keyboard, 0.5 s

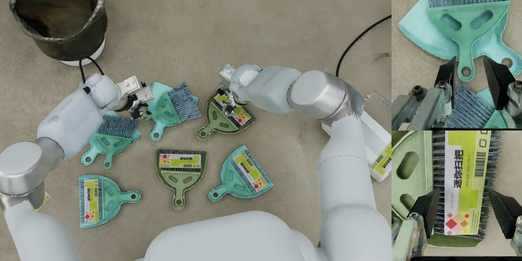R 126 1443 456, -4 99 10, 72 -4 69, 55. L -154 1384 428, 35 93 15, 37 1 -93, 28. Camera 1473, 0 97 25, 100 0 0

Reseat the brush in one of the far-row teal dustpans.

R> a39 r44 w6 i4 e6 j10 x55 L> d5 r4 w2 k4 q1 j9 z8
